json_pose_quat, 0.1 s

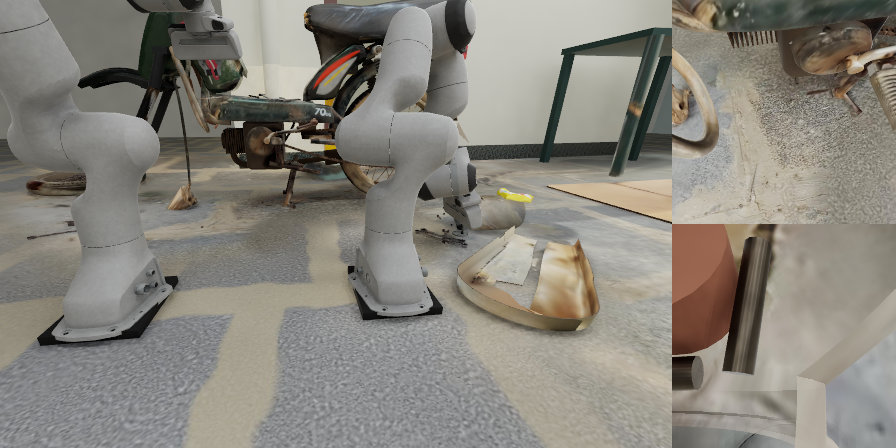R 280 -654 22, 0 -25 -97, -100 2 -1, 22. L 454 160 522, 32 -5 -95, -16 -99 0, 16. Camera -646 -98 403, 93 -11 -35, -12 -99 0
{"right": {"position": [0.280, -0.654, 0.022], "rotation": [0.089, 0.695, -0.707, 0.092], "gripper": 0.022}, "left": {"position": [0.454, 0.160, 0.522], "rotation": [0.011, 0.983, -0.078, 0.163], "gripper": 0.016}}

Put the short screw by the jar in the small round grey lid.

{"right": {"position": [0.321, -0.639, 0.047], "rotation": [0.110, 0.623, -0.770, 0.088], "gripper": 0.023}, "left": {"rotation": [0.011, 0.983, -0.078, 0.164], "gripper": 0.018}}
